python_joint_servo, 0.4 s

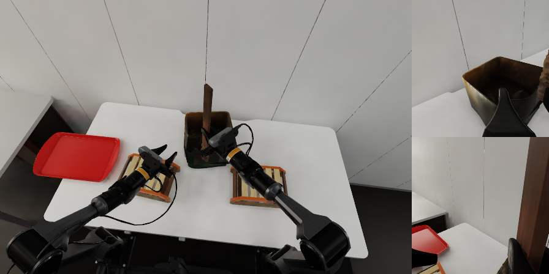R joints 40 83 -58 -17 -20 15, 359 -4 401, 72 69 -2, 69 -72 0, 10. L joints -28 66 -27 6 -26 1, 311 126 308, 86 -48 -18, -50 -86 -11, 42. Camera -87 -25 1022, 56 2 -83, 9 -100 3
right.servo_j([0.689, 1.445, -1.005, -0.292, -0.341, 0.253])
right.gripper.move(0.010)
left.servo_j([-0.486, 1.155, -0.465, 0.110, -0.448, 0.011])
left.gripper.move(0.042)

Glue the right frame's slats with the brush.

right.gripper.move(0.000)
left.servo_j([-0.561, 1.256, -0.505, 0.314, -0.705, -0.255])
